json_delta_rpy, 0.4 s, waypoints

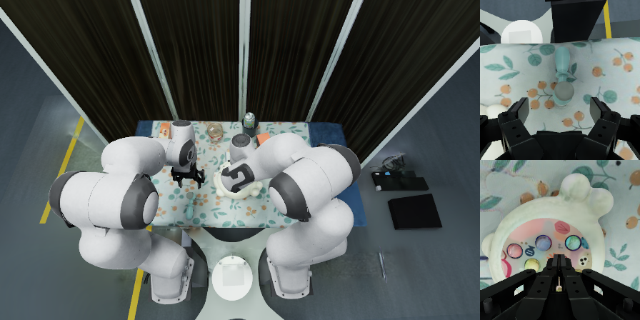R 364 -54 90, 1 1 -100, -100 1 -1, 1. L 310 173 131, -37 4 -93, 10 99 0, 73. Camera -140 -29 1191, 48 -2 -88, -4 -100 1

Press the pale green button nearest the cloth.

{"right": {"position": {"x": -19.1, "y": -20.4, "z": -6.7}, "rotation": {"roll": -0.2, "pitch": 0.6, "yaw": 0.6}, "grip": 0.00}, "left": {"position": {"x": 0.1, "y": 0.1, "z": -0.3}, "rotation": {"roll": 0.1, "pitch": 0.0, "yaw": 0.1}}}
